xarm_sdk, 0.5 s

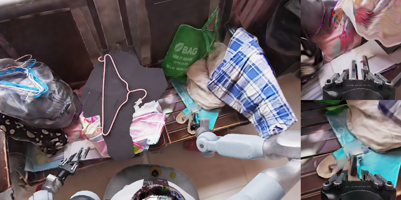R 431 -213 40, 52 4 -85, 8 -100 1, 31. L 194 420 21, 75 -25 -61, -33 -95 -1, 30. Camera 132 20 1319, 30 2 -95, 7 -100 0
right.set_servo_cartesian([431.2, -212.7, 39.8, 179.3, -31.5, 5.2])
right.set_gripper_position(253)
left.set_servo_cartesian([193.6, 420.3, 21.2, -179.5, -52.1, -19.4])
left.set_gripper_position(247)

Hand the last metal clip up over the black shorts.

right.set_servo_cartesian([438.1, -210.6, 32.6, 179.4, -31.5, 5.6])
right.set_gripper_position(261)
left.set_servo_cartesian([193.7, 420.2, 21.0, -179.5, -52.0, -19.5])
left.set_gripper_position(250)
